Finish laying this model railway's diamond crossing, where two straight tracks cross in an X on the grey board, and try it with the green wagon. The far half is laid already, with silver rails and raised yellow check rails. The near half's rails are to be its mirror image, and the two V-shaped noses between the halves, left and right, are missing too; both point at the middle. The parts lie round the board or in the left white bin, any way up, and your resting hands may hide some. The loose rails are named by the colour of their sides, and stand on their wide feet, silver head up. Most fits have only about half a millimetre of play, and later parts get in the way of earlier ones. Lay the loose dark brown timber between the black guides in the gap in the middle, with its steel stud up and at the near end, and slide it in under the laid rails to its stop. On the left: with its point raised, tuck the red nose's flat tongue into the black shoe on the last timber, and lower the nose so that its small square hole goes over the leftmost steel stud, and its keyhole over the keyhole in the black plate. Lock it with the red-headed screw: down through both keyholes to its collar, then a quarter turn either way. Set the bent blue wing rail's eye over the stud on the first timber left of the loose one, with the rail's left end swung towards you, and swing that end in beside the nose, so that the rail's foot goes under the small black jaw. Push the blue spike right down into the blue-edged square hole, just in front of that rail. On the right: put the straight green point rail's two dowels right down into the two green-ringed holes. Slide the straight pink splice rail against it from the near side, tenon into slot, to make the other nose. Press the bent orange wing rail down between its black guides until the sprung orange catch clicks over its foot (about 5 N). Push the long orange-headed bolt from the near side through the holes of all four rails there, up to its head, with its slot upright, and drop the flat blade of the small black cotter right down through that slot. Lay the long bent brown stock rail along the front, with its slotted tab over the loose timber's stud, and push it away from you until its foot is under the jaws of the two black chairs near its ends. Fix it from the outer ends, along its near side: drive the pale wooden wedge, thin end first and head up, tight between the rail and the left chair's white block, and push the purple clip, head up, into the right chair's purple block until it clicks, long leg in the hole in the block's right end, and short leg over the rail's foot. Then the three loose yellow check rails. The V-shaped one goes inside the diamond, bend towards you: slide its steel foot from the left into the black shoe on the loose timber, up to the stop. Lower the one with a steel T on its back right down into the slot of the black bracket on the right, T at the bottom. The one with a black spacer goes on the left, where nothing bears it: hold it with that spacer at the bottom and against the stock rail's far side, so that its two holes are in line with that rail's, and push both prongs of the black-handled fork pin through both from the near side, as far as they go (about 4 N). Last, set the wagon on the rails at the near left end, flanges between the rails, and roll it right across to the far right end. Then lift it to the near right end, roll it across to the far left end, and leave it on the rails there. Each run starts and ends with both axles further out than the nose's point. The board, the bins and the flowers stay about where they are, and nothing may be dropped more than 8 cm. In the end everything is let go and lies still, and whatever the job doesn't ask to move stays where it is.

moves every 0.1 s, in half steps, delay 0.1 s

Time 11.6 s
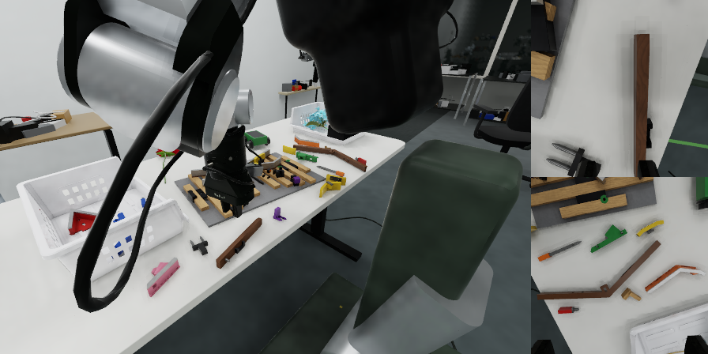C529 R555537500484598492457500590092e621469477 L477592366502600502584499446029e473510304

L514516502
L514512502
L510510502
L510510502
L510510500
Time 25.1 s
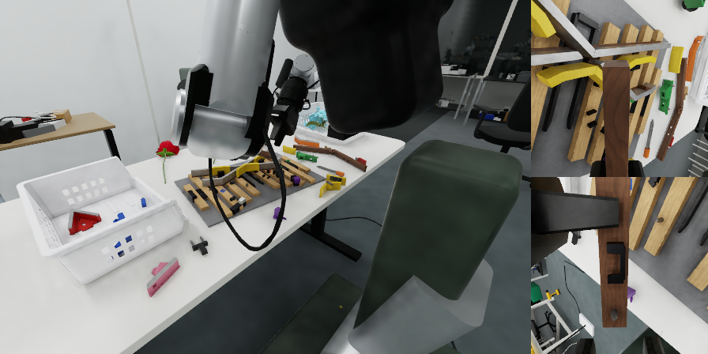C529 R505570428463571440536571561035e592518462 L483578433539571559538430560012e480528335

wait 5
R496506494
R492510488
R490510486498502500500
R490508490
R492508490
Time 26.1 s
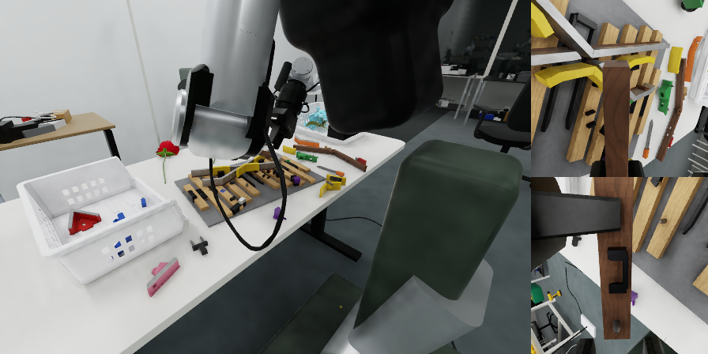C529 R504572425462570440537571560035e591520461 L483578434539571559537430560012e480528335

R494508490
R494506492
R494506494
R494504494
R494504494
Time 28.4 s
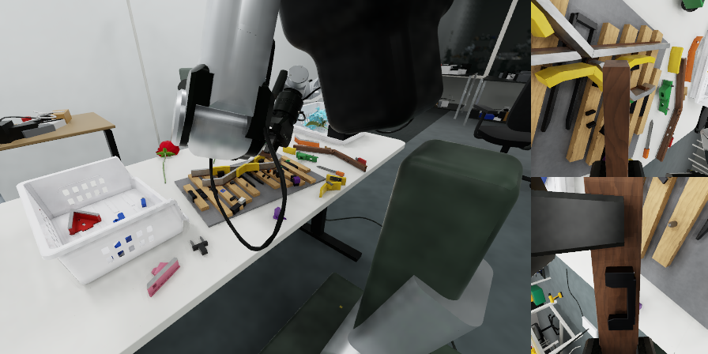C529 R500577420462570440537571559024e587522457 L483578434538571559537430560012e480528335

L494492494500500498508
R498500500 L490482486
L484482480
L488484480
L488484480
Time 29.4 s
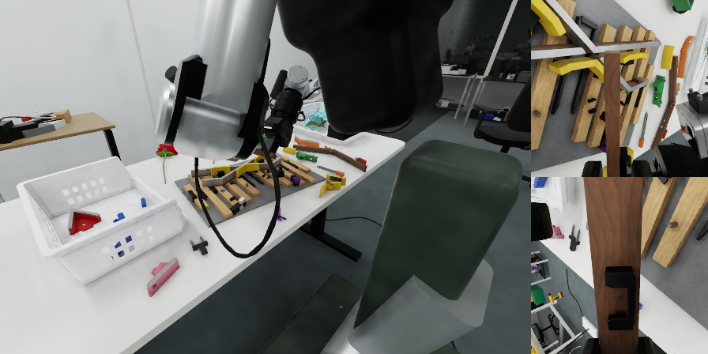C529 R500578421462571440538571560024e587523457 L479569427539570559537429560021e477526329

R508508482506504494490 L495504470
R510510480508504492490 L496504480
R511512476508506490490 L496502486
R513512474508506490490 L496500486
R513514474510506488490 L496500486
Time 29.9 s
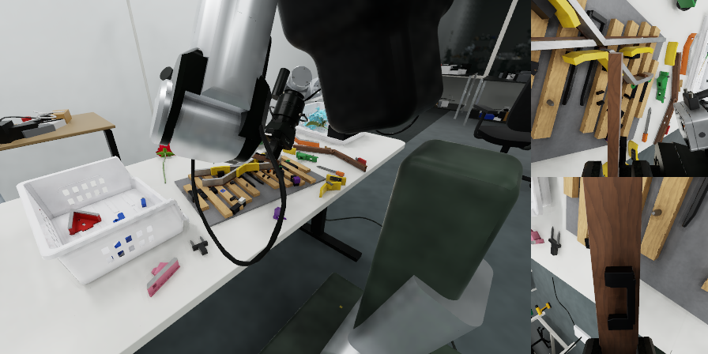C529 R502581417466578448547562563024e587524455 L479570422539570559537429560021e478525325

R508506482506502494490 L498502490
R508504480504502494490 L498502492
R512512480508506490490 L496502490
R513512470510506490490 L496500488
R511510472510506490490 L496500486
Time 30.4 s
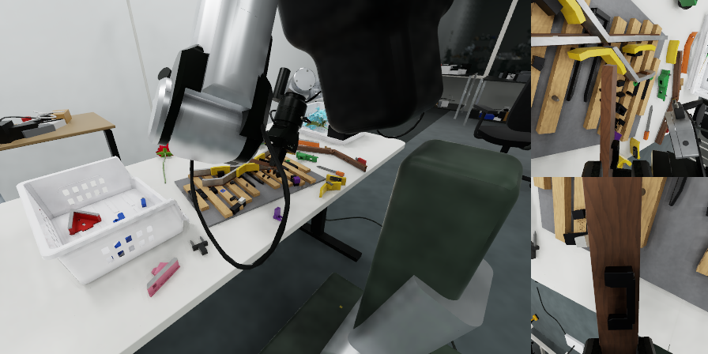C529 R505585413471585457556552565024e587526451 L479570420539570559537429560021e478524323

R508504480504504494490 L498502490
R508506480504504494490 L496502490
R512512480510506490490 L496500488
R511512472510506488490 L496502486
R511510472508506488490 L498502486
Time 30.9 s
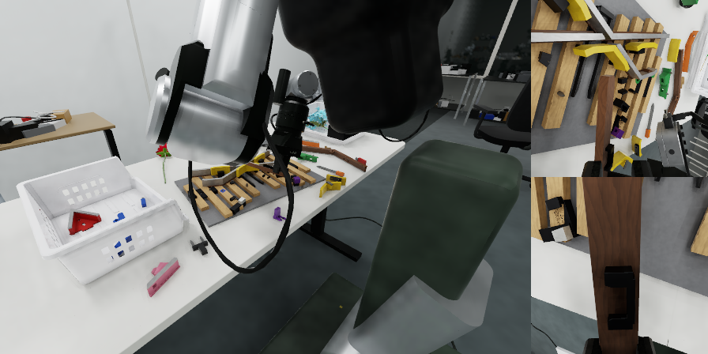C529 R508588408477591466564541566024e585528445 L478570418539570559537429560021e478523321

R511512472508506488490 L496500486
R511516474510506488490 L496500488
R511516474510506488490 L496502486
R511514476510506490490 L498502488
R511516478510508488490 L496502486
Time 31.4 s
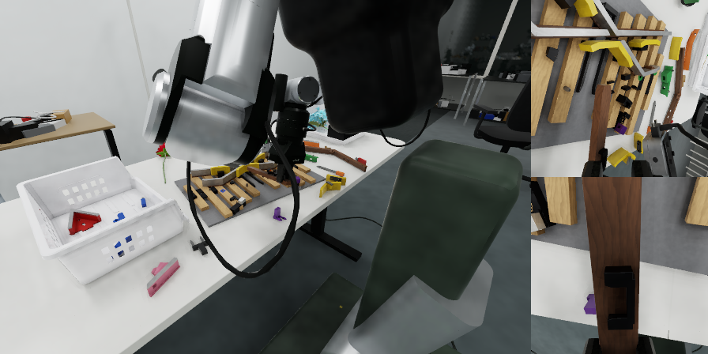C529 R511592403485596476571527565024e581530439 L478570415539570559537429560021e479522319

R511518478510508486490e472502493 L496500486
R509516478510506488490e470502499 L496502486
R506514486510504490490 L498502488
R502508490506502494490 L498500492
R502510490506502496490 L496500492
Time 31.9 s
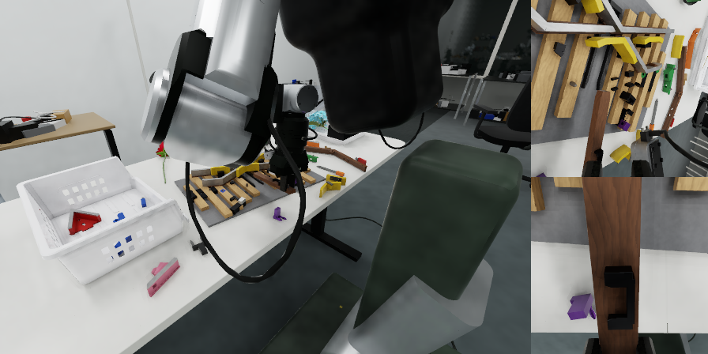C529 R513596399495599486578513562024e575531435 L478570412539570559537429560021e480521316

R504514492506504494490e476498507 L496500490
R506514490506504492490e470498509 L498502490
R500512496508502494490 L498502492
R502510494506504494490 L496500492
R502510492506504494490 L496500492
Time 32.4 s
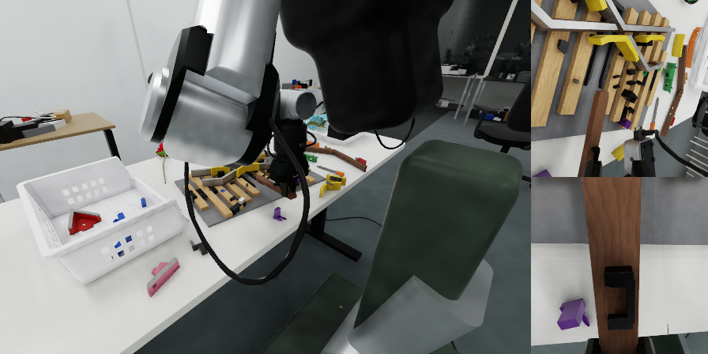C529 R514599397501600491580505560024e570530435 L478570411539570559536429560021e480521315

R504510494506502494490e474496509 L498500492
R500508494e476494519 L498502494
R496508504 L496502494
R500510504 L496502494
R502510500 L498502494
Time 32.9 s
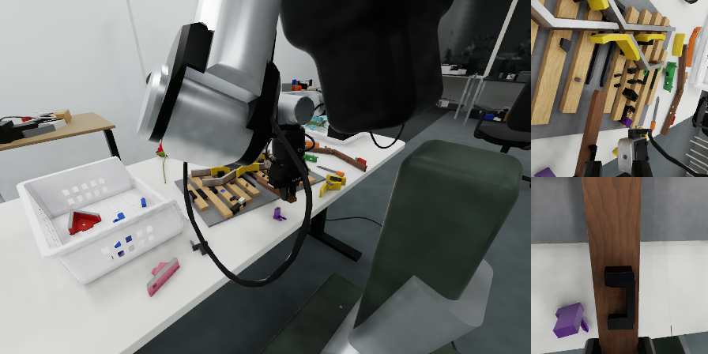C529 R514602396503600494581500559024e566530435 L477570410539570559537429560021e480520314

R502508500e490496518 L498500494
R502508500e488494520 L498500494
R500510506 L496502494
R500510504 L498502494
R502508500 L496502494
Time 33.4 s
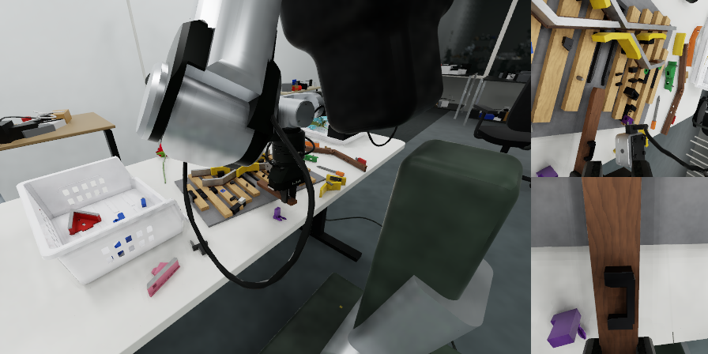C529 R515604396504600494581500559024e564529437 L477570409539570559537429560021e480520313

R500508498 L498500494
R500508498e490496512 L498500494
R500508498e488496516 L498500494
R500506504 L496500494
R502502504 L496502496
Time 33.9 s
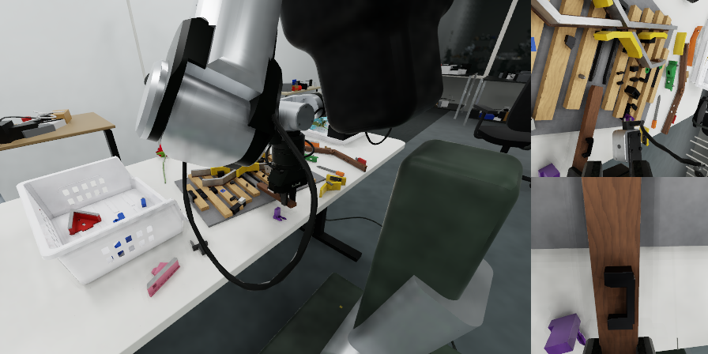C529 R514606396504600494581501559024e563529439 L477570408539570559536429560021e481519313

hold
hold
hold
hold
R500502500
R500504500500502500490
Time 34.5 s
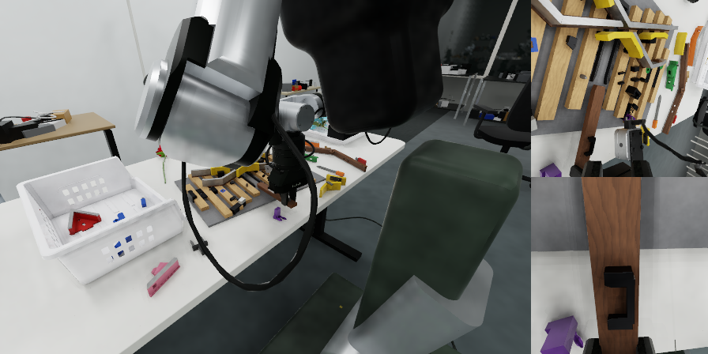C529 R515606396504600494581500559024e562529439 L477570408539571559537429560021e480519313

R496506508
R492506514
R488504518
R488504518e484492518
R488504518e482492520
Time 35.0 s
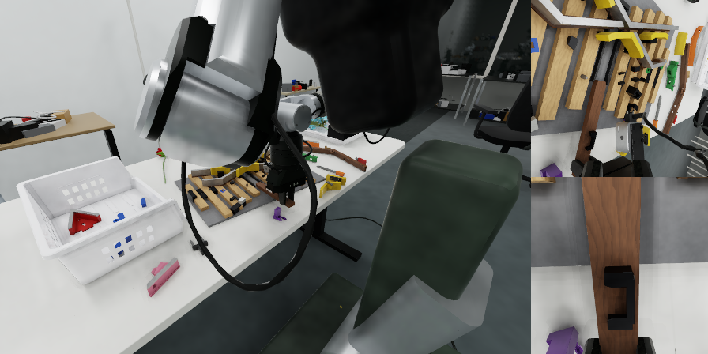C529 R513607398504600494582501558024e562528440 L477570408539571559537429560021e480519313

R489504522
R488504518
R488504518
R486504518
R486504518498500500490
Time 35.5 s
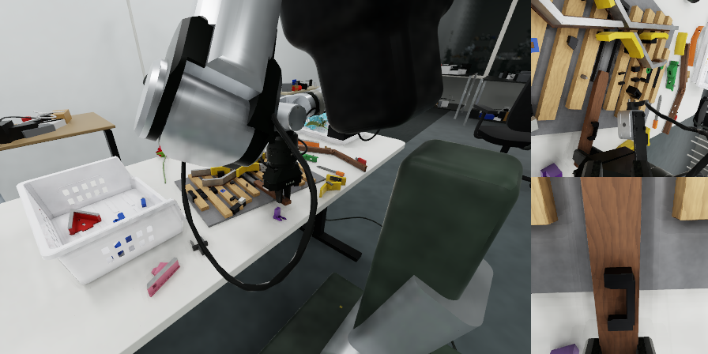C529 R511607402504600494582500558024e559527443 L477570408539571559537429560021e480519313

R486502516e484490516
R486502516502500502490e482490516
R486502518
R486502516
R486502516502500502490
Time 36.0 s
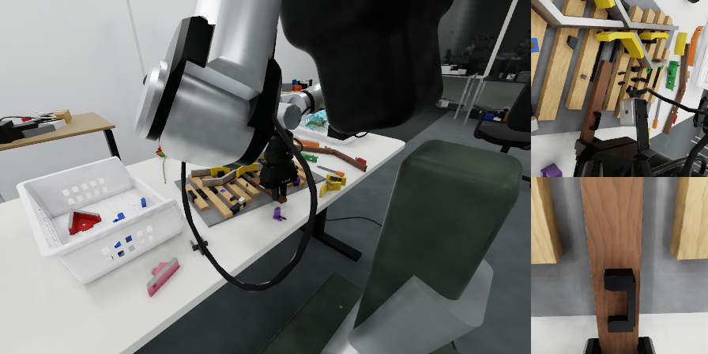C529 R508608406504600494582500558024e556525446 L477570408539571559537429560021e480519313

R486502516
R488502516504500502490
R488502516
R488502516
R488502516502500502490e486490514
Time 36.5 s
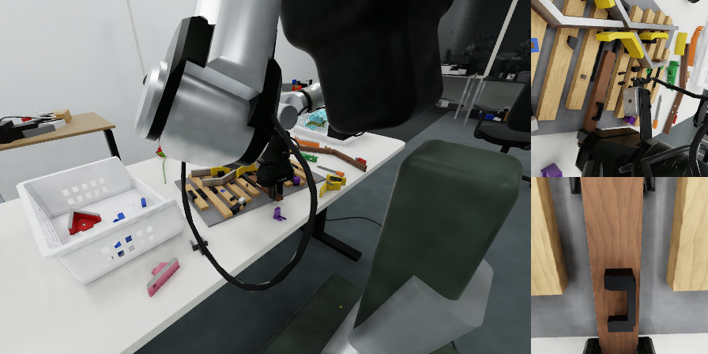C529 R506609410503600496582500558024e555524447 L477570408539571559537429560021e480519313

R486502516e486490514
R486502520
R490500512
R490500512
R488500514
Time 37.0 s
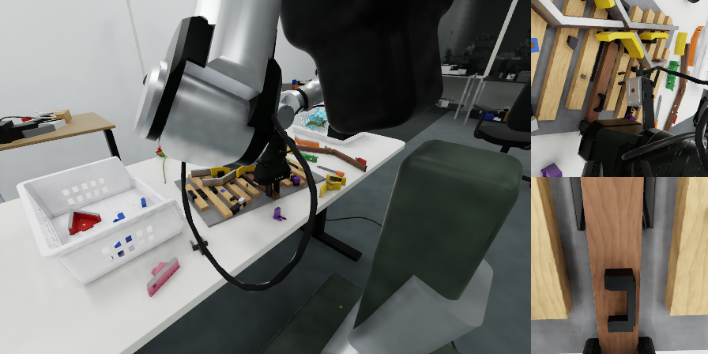C529 R503609413502600497582500558024e553523449 L477570408539571559537429560021e480519313

R490500512
R490500512
R488500514e486490512
R490500512e486490512
R488500514
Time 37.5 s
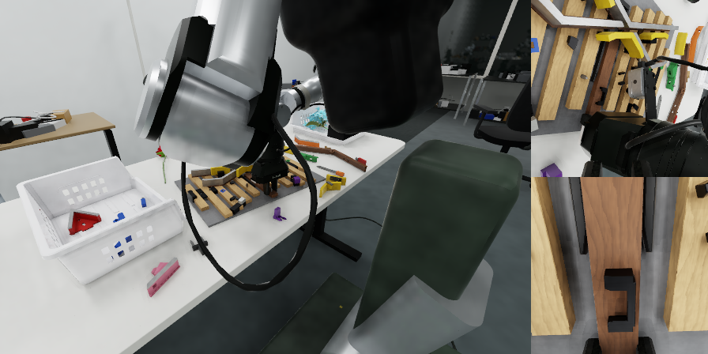C529 R502609416502600497582500558024e551522451 L477570408539571559537429560021e480519313

R488500514
R490500510
R490500512
R488500514
R488500512
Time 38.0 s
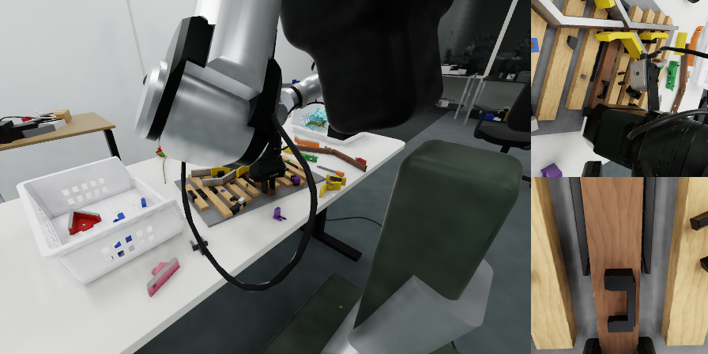C529 R500609418503600496582500558024e549521452 L477570408539571559537429560021e480519313

R484500518
R481500522
R481498524
R500500500500500500490
R500500500
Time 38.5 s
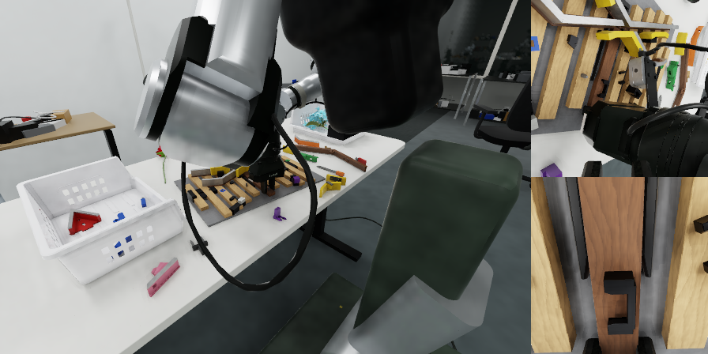C529 R500609418504600495581500558024e549520452 L477570408539571559537429560021e480519313

hold
hold
R494500508
R490500514
R486500518502500502490
R483500522
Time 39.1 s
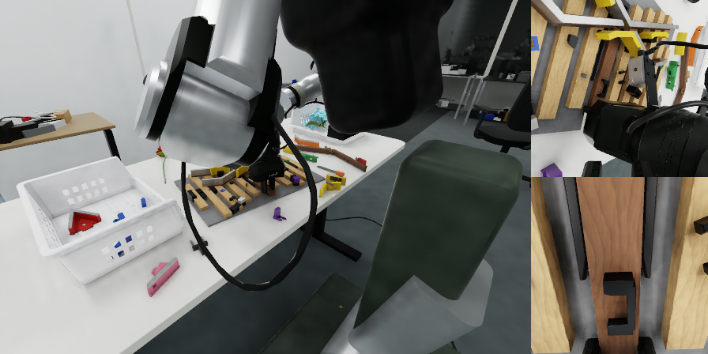C529 R500610418505600494581499558024e549520452 L477570408539571559537429560021e480519313

R481498524504500504490
R500500500500500500490
hold
hold
hold
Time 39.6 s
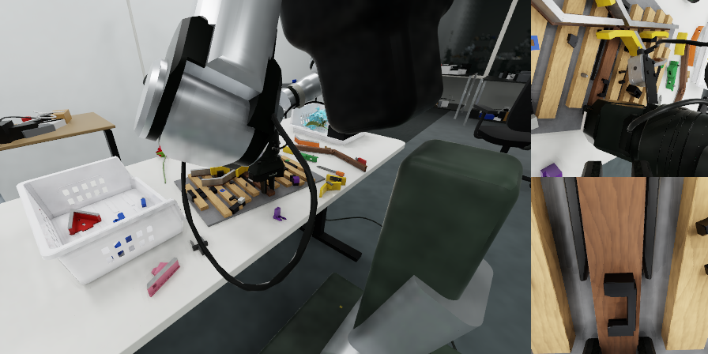C529 R500610418505600493581499558024e548520452 L477570408539571559537429560021e480519313

hold
R500498500504500504490
R500498498508502508490
R500500498506500506490
hold
hold
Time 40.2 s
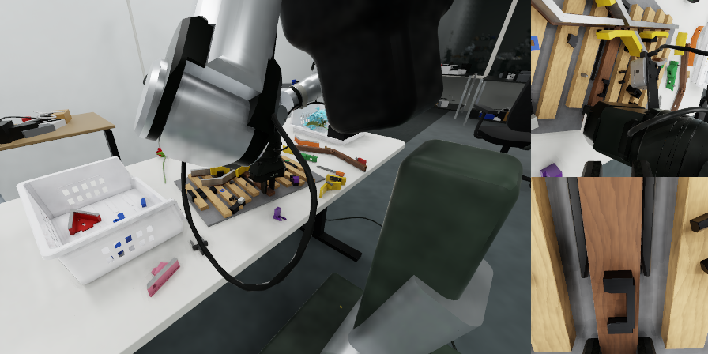C529 R500609418502600497581500558024e550521452 L477570408539571559537429560021e480519313

hold
hold
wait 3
R498498498492500496490
R496496498486502490490
R490498508492502494490
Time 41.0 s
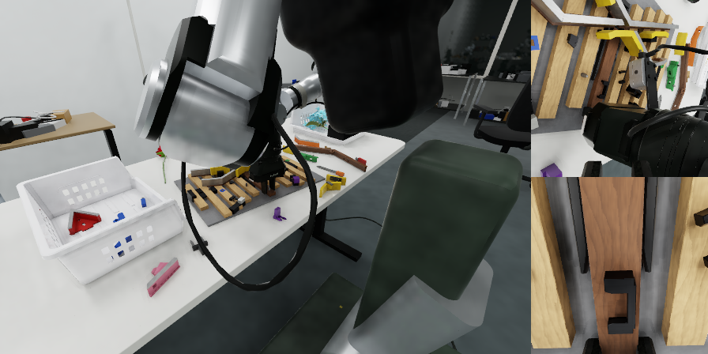C529 R500609418504600494581500558024e549520452 L477570408539571559537429560021e480519313

R486498514
R486500514
R486500514
R490500508
R490498508
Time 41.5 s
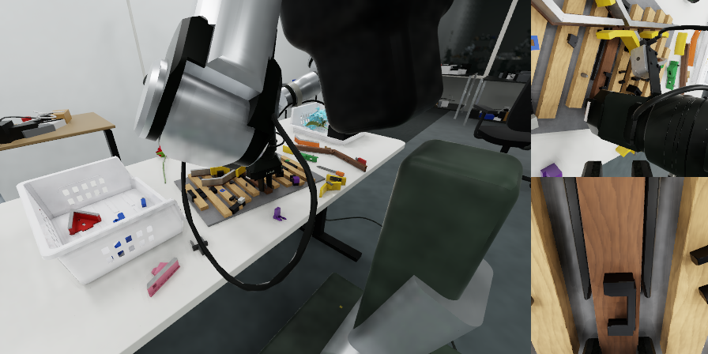C529 R498609421506599492582500558024e547519452 L477570408539571559537429560021e480519313

R490498508e486488508
R490500510e486488510
R490500510
R490498508
R490498508
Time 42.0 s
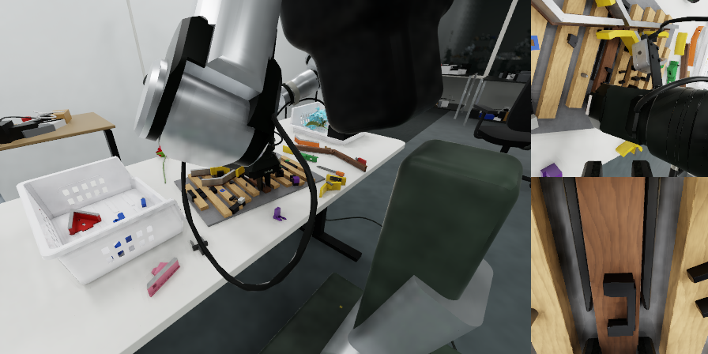C529 R497609423506599491582500558024e545518454 L477570408539571559537429560021e480519313

R490498508
R490500508
R492500506
R492498506
R492498504
